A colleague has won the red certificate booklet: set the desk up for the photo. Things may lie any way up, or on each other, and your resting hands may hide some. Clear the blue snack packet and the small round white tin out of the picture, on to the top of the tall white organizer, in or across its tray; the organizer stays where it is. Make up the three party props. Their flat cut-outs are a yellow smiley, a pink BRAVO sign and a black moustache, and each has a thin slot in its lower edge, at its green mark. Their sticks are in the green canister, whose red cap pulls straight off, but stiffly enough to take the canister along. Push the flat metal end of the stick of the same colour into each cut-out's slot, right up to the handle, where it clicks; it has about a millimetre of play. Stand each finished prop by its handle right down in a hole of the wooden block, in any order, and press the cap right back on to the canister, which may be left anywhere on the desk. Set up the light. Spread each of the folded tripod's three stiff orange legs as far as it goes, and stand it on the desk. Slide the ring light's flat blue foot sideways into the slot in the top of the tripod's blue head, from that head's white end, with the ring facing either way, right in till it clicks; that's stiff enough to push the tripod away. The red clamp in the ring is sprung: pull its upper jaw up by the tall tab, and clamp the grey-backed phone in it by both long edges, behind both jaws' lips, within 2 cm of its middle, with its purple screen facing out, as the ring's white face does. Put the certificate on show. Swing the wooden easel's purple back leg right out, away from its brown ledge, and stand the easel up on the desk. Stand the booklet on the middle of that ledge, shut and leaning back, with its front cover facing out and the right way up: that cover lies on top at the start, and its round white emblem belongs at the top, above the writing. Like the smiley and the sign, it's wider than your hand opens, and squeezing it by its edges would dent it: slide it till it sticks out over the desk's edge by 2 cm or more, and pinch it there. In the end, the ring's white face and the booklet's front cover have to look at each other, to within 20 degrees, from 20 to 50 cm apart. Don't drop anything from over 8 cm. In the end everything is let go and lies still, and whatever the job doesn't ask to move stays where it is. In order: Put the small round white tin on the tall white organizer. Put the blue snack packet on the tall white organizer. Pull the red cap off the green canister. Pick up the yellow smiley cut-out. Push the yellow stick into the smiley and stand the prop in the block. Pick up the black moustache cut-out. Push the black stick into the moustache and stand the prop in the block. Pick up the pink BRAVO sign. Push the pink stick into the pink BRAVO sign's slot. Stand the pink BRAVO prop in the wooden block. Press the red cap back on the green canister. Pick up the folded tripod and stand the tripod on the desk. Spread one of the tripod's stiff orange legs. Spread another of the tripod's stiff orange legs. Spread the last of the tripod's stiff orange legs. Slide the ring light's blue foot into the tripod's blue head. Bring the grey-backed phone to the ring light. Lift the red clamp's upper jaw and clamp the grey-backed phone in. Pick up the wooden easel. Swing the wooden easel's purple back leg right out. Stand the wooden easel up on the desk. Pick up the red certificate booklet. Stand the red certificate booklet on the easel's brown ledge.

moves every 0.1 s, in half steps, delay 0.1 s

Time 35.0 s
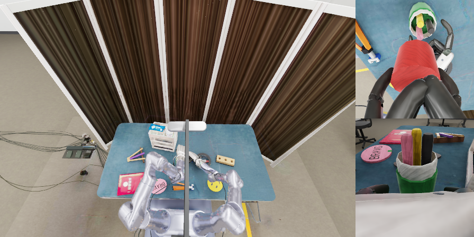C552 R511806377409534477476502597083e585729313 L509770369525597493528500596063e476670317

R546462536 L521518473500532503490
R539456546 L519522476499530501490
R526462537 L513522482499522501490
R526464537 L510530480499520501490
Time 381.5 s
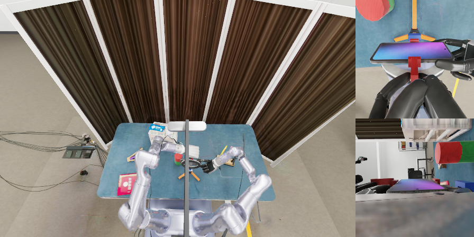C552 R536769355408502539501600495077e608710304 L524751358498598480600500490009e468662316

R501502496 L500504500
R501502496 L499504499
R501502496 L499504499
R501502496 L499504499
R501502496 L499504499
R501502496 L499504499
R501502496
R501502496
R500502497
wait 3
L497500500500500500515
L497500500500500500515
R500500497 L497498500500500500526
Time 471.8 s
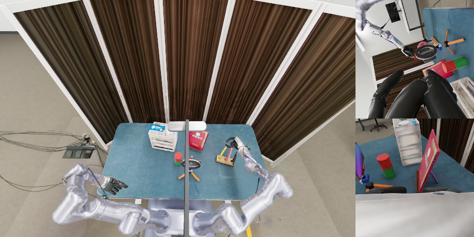C552 R592754388414541531538512592024e612674291 L423741306598518512479595525033e410646270

hold
hold
hold
hold
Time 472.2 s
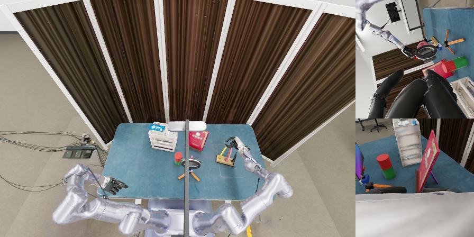C552 R591754389414541531538512592024e612674291 L423741306598518512479595525033e410646270

hold
hold
hold
hold
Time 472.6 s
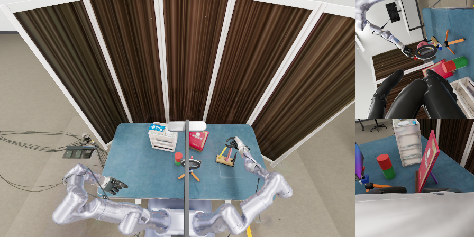C552 R591754389414541531539511592024e612674291 L423741306598518512479595525033e410646270

done
